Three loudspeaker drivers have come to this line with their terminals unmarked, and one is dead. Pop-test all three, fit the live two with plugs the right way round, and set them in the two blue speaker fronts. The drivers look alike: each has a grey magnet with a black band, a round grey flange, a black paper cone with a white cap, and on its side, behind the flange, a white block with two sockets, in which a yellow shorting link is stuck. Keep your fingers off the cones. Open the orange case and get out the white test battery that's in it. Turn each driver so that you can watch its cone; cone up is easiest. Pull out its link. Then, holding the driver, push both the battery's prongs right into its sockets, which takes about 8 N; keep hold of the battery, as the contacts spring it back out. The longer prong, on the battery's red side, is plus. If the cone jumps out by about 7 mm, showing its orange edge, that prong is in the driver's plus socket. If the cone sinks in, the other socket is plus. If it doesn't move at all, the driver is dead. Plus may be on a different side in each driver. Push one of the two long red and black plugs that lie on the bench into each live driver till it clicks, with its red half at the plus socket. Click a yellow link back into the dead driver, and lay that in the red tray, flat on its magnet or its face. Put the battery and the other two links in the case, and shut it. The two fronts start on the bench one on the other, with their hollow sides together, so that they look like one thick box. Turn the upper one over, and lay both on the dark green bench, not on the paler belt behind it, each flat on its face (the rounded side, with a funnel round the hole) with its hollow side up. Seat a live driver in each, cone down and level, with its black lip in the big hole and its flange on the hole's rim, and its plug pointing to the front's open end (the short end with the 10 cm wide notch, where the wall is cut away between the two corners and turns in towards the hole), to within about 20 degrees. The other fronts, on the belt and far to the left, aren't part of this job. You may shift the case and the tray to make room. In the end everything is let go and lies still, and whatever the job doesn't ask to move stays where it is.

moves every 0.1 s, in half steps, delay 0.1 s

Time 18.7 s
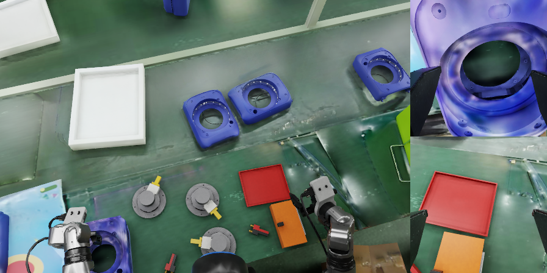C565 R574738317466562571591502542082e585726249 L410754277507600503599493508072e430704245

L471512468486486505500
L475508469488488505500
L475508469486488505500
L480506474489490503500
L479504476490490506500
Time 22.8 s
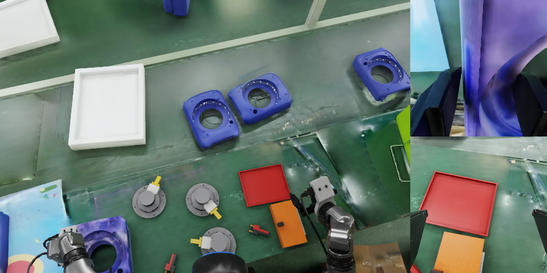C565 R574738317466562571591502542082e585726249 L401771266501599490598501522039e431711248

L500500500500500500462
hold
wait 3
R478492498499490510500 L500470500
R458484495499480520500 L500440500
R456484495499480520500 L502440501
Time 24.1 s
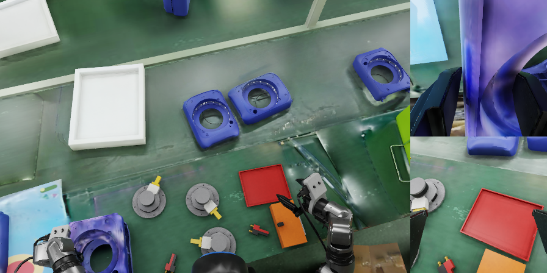C565 R558732315436550558574523563082e584725254 L404757267513599504598486516039e430702242

R427474487497466534494 L546452539537514470490
R427474487495466534494 L556450546537514470490
R429474487495466534500e490500524 L563450550537514468490
R453484492496476522500 L543466534526508480490
R453484490498476522500 L545468535524508479490
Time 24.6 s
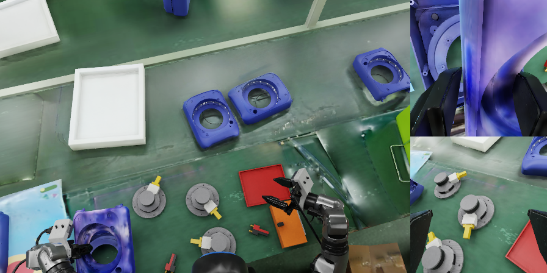C565 R544726314414534539551540576074e581726259 L414748276534591525594465501039e431696239

R449478491500474523500 L552466539524508479490
R453478492499478520500 L546468537524508481490
R455482492497478520500 L550468538524508481490
R449480491498476524500 L555468543526508480490
R453482492498476522500 L553468541524508481490
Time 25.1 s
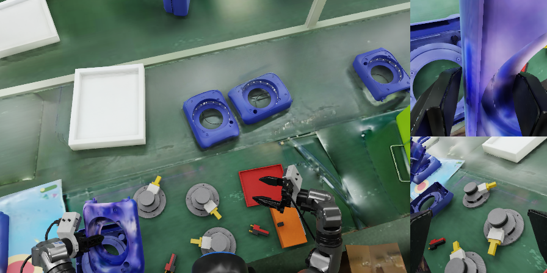C565 R534722312405520525532547583074e578727263 L424743283547580537588453490039e432694237

R453480490498476522500 L557470544524508479490
R451478489498474522500 L560470547526508480490
R451478489498476522500 L562470547526508480490
R453478490498476522500 L566472548526508478490
R451478489498476524500 L567474551526508478490
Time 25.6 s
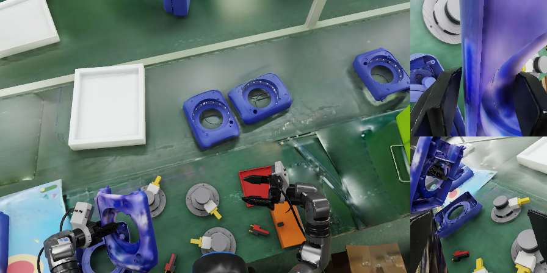C565 R525719311401505509510551585074e573728268 L436738292558567546581445477039e432695238

R451478489498476522500 L567474551526510478490
R453478490500476523500 L569474551526510478490
R451476489500474523500 L571474554528510479490
R453476490500474523500 L571470554528510479490
R453478490499476520500 L570470556529508477490
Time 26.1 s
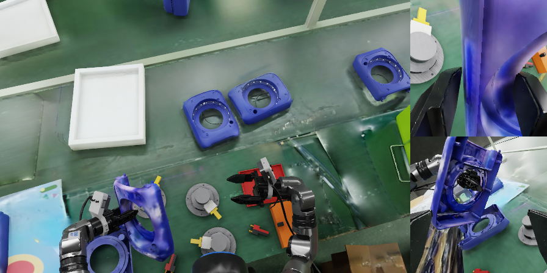C565 R515714310401487492486552584074e566729273 L450736303570550550570439463039e431698241

R451480491498476522500 L570468556531508477490
R453480492501476521500 L568468555531508477490
R469488494501484513500 L568466555531510477490
R485494494501492504500 L570466556531510477490
R493496494e508492502 L563466552530508479490
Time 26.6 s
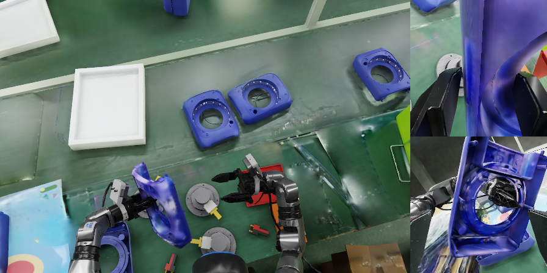C565 R508711309405475481470551581074e561729277 L464735312579532552559437450039e431706246

R493494494e510490503 L560466553532506480490
R493492494 L562464554532506480490e519562544
R491492494 L559464551530506479490e524562543
R497494497 L553460549532506480490
R497496497 L547458548532506481490
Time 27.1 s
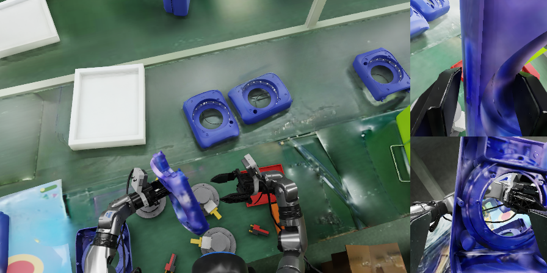C565 R507711308405475480469550581074e561729277 L480733324585510551546439436039e435718256

R498496499 L549458542530506481490
L530466529522504487490
L527470522520504489490
L526468519520506489490
L530466518518506488490
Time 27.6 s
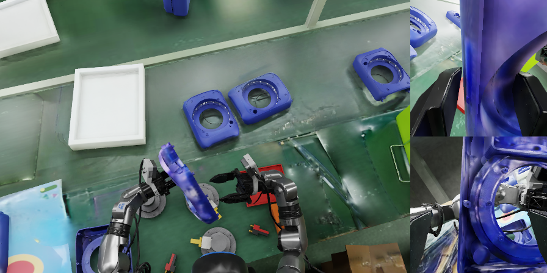C565 R507711308406475479468550581074e562728277 L487730330587495549538444427039e440724263

Re511494499 L523468514517504490490
Re511492499 L522468512515504490490
L520468509515506490490
L520468509515506491490
L520470509515506491490
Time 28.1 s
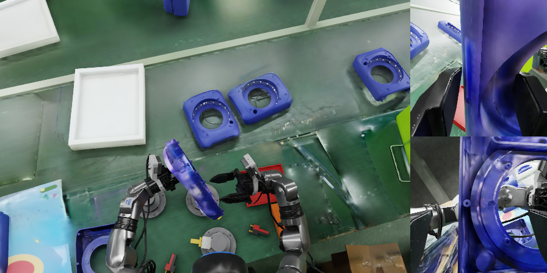C565 R507711308406475479469550581074e563727277 L490729333588489547535446423039e444725266

L519470507513504491490
L514472504510504492490
L510472501510504494490
L510472501509504496490
L513472499509504496490
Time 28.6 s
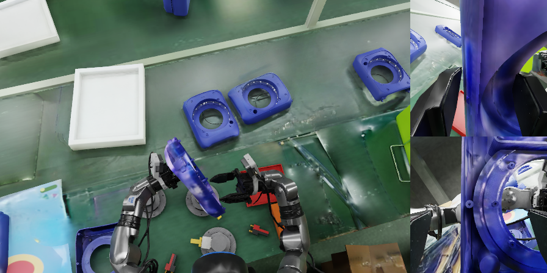C565 R507711308406475479469550581074e563727277 L492729335588487547534447422039e446726268

L513472499509504496490
L509478498507504496490
L504484499505502497490
L502490501
L500496500
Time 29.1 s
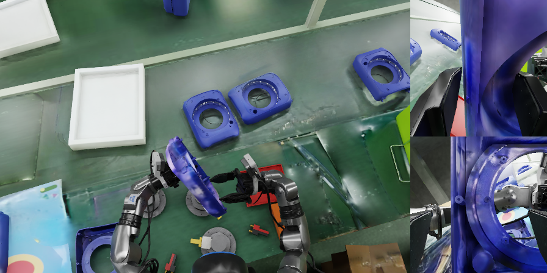C565 R507711308406475479469550581074e563727277 L493726334588484544531450419039e446726269

hold
hold
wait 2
R484494492501500504500
R471490484500500506500
R468486479500500508500
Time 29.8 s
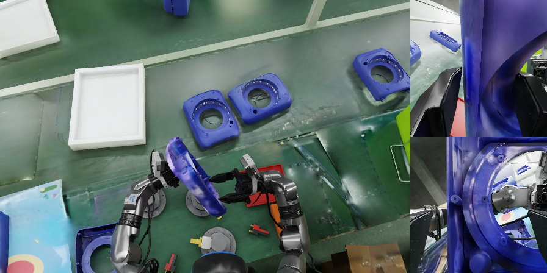C565 R505710308406474479469550581074e562728277 L493725334588483544531450419039e446726269

R473488485
R478490490
R479494492
R487496493
R487494493
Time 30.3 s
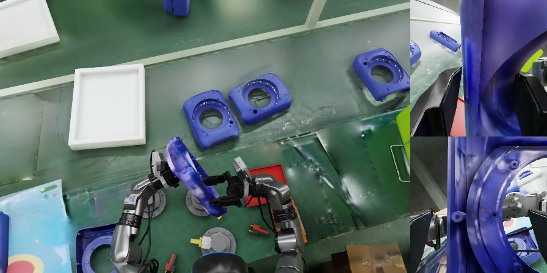C565 R500709306406472480468549581074e559730276 L493725334588483544531450419039e446726269

R487494493
R483494493
R483492493
R487494493
R493496494
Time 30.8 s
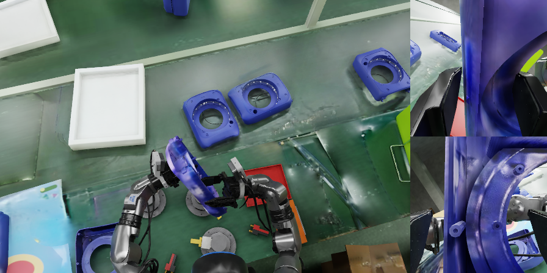C565 R496708305406472480468549581074e558731277 L493725334588483544531450419039e446726269

R497498495
R499498496499498502460
R499498496499498502460
R499498496499498502460
R499498496499498502460
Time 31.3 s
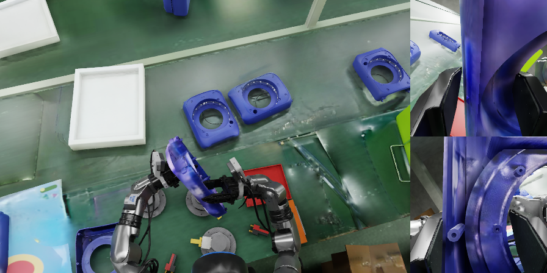C565 R496707305406472480468549581044e557731277 L493725334588483544531450419039e446726269

R499500496500498500460
R499500496500498500460
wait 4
L499500502500500500530
L499500502500500500530
L500500500498500499526
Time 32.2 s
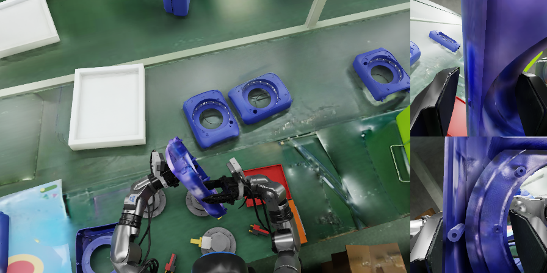C565 R496707303407471478466549580044e557731277 L493725335588483545532450419062e446726269

R502500509 L505500497498502499507
R502498509 L505500495
R502500507
R500500506
L473506487
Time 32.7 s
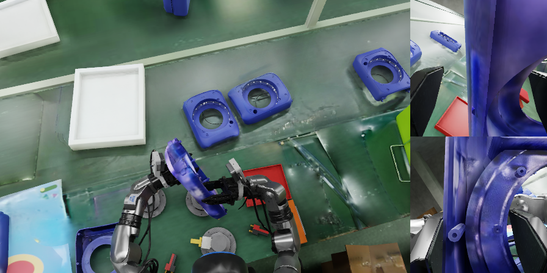C565 R496707304407471479467549581043e557731277 L493725334588483544531450419068e445725268

L447510474
L457508476
L457506474501502502500
L446508469500500506500
L447510472500500506500
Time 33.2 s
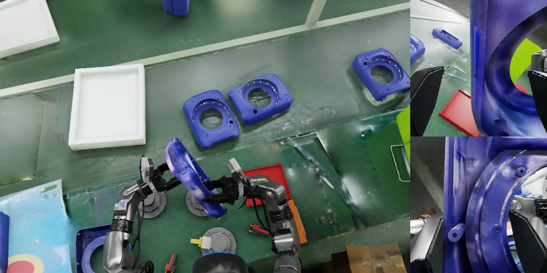C565 R496707304406471480467549581043e557731277 L484727330588485545532450420068e442725264

L467508477500498516500
L476508481498496531500
R525514507496510491490 L476514481496494540500
R552528514493520480490 L484516481496494540500
R551524509492516483490 L491518487496496530500
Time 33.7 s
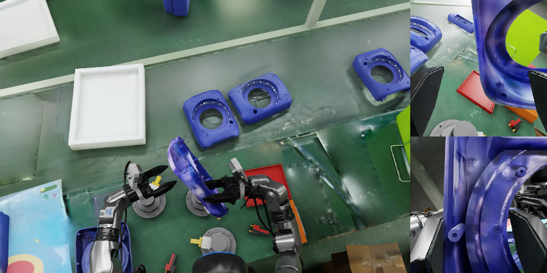C565 R500711306403478487477552582043e560731276 L475728325588504548545458421068e435719257

R552514506493514486490 L491518485496496530500
R562516508492518483490 L488520484495494534500
R558516509492518483490 L485516486496496530500
R558512509492516483490 L490518485494496530500
R565510511492518481490 L488520484496494532500
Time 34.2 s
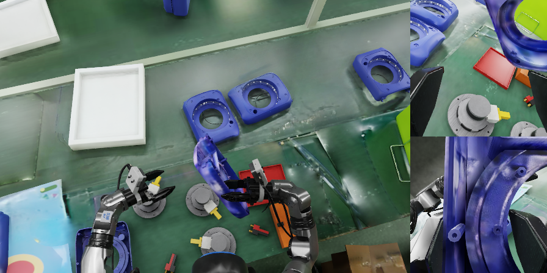C565 R512715309400491500495558581043e570729271 L473731322583524550555467423068e433713253

R563512512492518481490 L487514486496494530500
R563510511492518483490 L489516487496494530500
R571512514492520483490 L485518486496494532500
R569512514491520485490 L485516486498494531500
R570514516492520483490 L485516486498494531500
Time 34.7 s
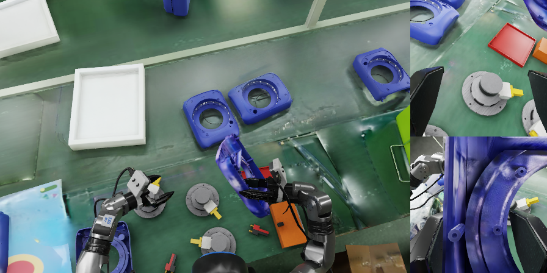C565 R526717312401507514515560578043e577724267 L471733318575542552563478426068e431708250

R576516518491522481490 L483516485498494532500
R572516517491522481490 L485514486496494530500
R573520515491522481490 L483514487496492532500
R576522516491522481490 L481516487495492534500
R574524517491522481490 L479516486498492531500
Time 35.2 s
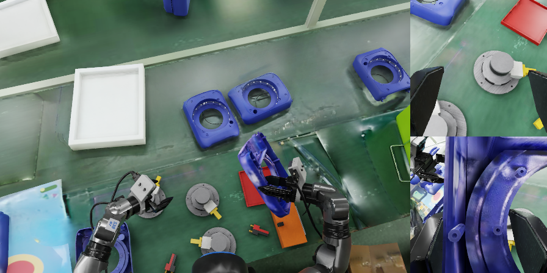C565 R542721316407524529538560571043e583717263 L469735315561559553569493428068e431704248

R574528517491522481490 L484512492499494520500
R576534518491524479490 L488508499500496508500
R574532517493522480490 L491506504
R573538515491522479490 L491502504
R576542516492524477490 L491502504
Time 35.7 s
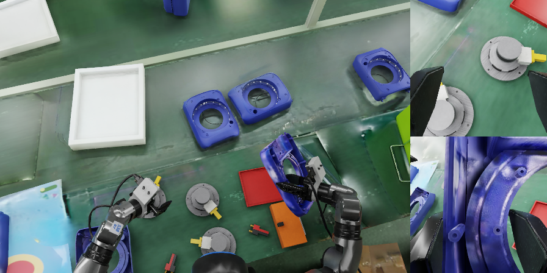C565 R557727320417539541556557560043e585713262 L468736313556564553570498429068e431703247

R573538515493524478490 L491504504
R573540515493524478490 L493502504
R575546514492524477490 L495500503
R571546513492524477490
R572550511492524477490
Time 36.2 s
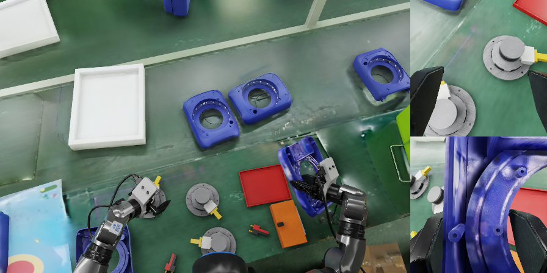C565 R571737323432553550573549547043e585712262 L467737313555564554571498429068e431703247

R569554512492524475490
R565552511493522478490
R564558509492524475490
R566562509491526473490
R556554507492524477490
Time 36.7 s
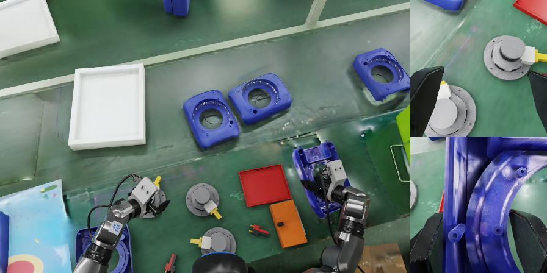C565 R582748327450565557587538533043e584713263 L467737313555564554571498430068e431703247

R559558505490526475490
R561562506491528473490
R549552503492522477490
R549550501492524475490
R551556501489528470490
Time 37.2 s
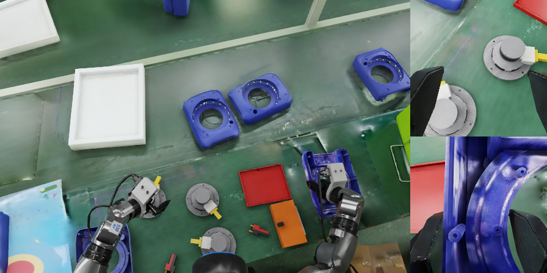C565 R591759328469574559595526517043e582717265 L467737313555564554571498430068e431703247

R546560500488532466490
R544556497487534463490
R533552494491526471490
R522550493493518480490
R521540491495512486490
